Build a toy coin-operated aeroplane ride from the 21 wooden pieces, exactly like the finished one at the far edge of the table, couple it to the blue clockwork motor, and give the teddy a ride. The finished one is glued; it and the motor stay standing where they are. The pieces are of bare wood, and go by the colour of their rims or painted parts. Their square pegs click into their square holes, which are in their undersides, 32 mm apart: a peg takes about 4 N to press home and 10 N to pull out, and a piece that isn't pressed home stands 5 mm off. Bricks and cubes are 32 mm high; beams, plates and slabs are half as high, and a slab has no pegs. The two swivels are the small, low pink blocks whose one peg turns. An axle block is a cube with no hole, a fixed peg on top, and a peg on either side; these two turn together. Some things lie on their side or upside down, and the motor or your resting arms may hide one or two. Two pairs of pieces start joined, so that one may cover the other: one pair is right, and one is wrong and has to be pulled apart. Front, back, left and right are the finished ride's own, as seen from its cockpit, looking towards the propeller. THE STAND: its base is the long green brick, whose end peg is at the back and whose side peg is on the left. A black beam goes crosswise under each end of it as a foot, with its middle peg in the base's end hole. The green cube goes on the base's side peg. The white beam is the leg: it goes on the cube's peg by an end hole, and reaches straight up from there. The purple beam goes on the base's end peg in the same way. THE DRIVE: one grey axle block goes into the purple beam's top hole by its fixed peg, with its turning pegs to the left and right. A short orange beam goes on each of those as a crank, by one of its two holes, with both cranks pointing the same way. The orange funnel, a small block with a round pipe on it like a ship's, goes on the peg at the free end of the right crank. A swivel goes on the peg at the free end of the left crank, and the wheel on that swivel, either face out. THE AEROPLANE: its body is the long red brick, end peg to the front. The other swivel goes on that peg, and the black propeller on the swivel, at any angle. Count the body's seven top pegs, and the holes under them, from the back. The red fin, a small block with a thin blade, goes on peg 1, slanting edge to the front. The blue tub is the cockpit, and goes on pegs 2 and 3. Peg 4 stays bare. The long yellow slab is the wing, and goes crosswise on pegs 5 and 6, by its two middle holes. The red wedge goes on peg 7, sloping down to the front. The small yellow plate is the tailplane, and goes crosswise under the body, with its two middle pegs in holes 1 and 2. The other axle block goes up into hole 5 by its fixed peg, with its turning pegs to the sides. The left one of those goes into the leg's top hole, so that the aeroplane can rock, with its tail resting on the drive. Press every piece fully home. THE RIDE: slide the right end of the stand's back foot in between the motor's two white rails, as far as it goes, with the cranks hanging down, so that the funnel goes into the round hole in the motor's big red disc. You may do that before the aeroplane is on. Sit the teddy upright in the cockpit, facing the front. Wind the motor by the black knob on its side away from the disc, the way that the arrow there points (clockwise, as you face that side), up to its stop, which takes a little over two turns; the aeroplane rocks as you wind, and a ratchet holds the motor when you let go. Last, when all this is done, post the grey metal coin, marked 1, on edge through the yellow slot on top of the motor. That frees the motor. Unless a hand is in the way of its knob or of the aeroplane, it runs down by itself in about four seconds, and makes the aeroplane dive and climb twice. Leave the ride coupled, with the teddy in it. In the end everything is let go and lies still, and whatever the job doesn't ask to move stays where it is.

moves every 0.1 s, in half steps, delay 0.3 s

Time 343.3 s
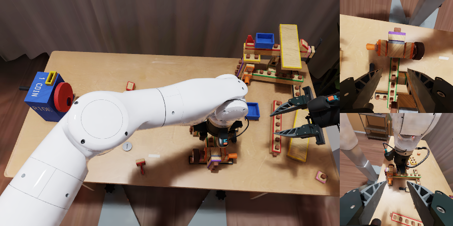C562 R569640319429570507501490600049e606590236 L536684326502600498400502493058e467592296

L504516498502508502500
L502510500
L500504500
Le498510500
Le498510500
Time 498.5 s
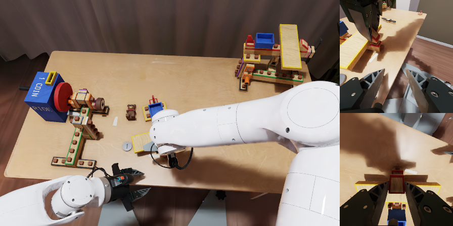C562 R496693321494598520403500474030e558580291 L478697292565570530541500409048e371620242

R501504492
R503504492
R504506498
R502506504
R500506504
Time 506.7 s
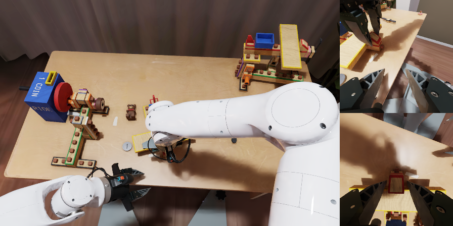C562 R496696320499600507403501475049e554582293 L478697292565570530541500409048e371620242

R548474520500508500506
R550492520498508500500
R560502523498510500500
R575506532500514500500
R548502520500510500500e531510487
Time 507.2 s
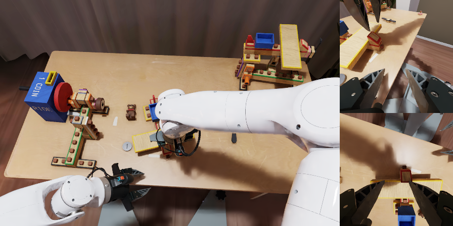C562 R503687322499600506402500479059e561576290 L478697292565570530541500409048e371620242

R548504520500510500500e529512488
R556506523498510500500
R573508530498512500500
R548504520500508500500
R547504516498510498500
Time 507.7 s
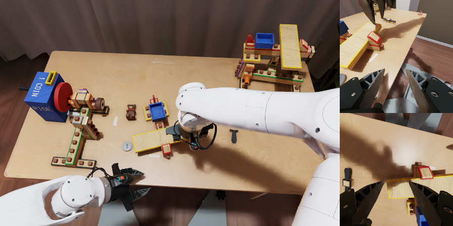C562 R516688327499600505401500487059e569578286 L478697292565570530541500409048e371620242

R558506521498510500500
R575508528498514500500
R550506518498510498500
R548504518500508498500e519516490
R558506521498510500500e521518488
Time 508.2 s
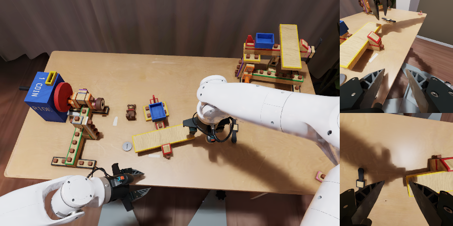C562 R530689332499600503400499495059e574579284 L478697292565570530541500409048e371620242

R575508528498514500500
R548506518500508500500
R547506516500508500500
R552506518498510500500
R560506521498510498500
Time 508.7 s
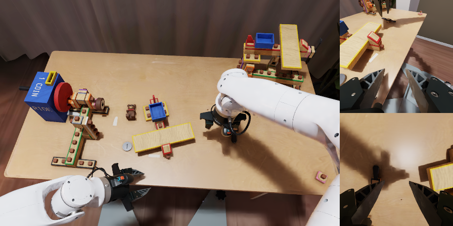C562 R545691338500600502400500504059e578582281 L478697292565570530541500409048e371620242

R545504516498508500500
R529502510
R525502508500504498500
R525504508500504498500
R525504508
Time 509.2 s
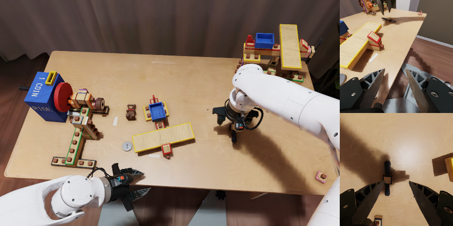C562 R555692342499600500401499510059e579584281 L478697292565570530541500409048e371620242

R519502506500504500500
R516500505
R516502505
R518502504498502500500e493494507
R518502504e491492507
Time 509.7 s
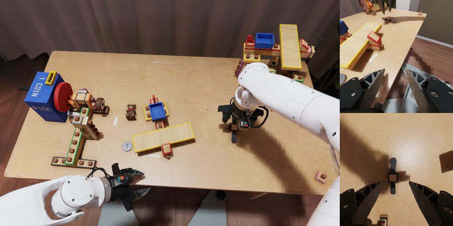C562 R559693344500600501401500513059e579585281 L478697292565570530541500409048e371620242

R513496507
R504496504
hold
hold
hold
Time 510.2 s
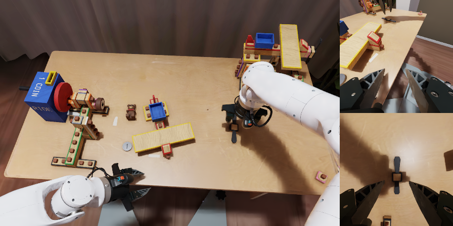C562 R562693344500600499401500514059e578585281 L478697292565570530541500409048e371620242

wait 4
R502520502500502500500
R502536504
R498540500
R496532500
R498526500
R498522500
R498518500
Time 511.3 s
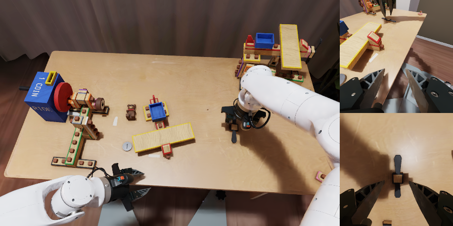C562 R563699345500600500401500514059e577588283 L478697292565570530541500409048e371620242

R498514502
R498514502
R496514500e487500509
R496516500e487500509
R502510500
